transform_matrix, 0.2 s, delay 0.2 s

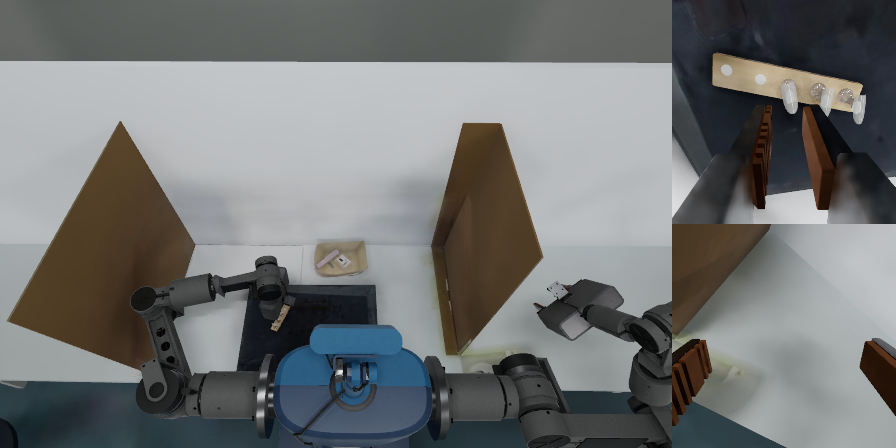R 218 -486 377, 58 -1 -81, 50 -79 37, 68. L 311 219 73, 0 1 -100, -98 20 0, 14. Camera -152 32 1233, 56 0 -83, 1 -100 0
right matrix: 0.644 0.497 0.581 0.218 0.618 -0.786 -0.012 -0.486 0.451 0.367 -0.814 0.377; gripper: 0.068
left matrix: -0.197 -0.980 -0.003 0.311 -0.980 0.197 0.009 0.219 -0.008 0.004 -1.000 0.073; gripper: 0.014

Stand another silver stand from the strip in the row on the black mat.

left matrix: -0.200 -0.980 0.001 0.310 -0.980 0.200 0.006 0.219 -0.006 0.001 -1.000 0.062; gripper: 0.013
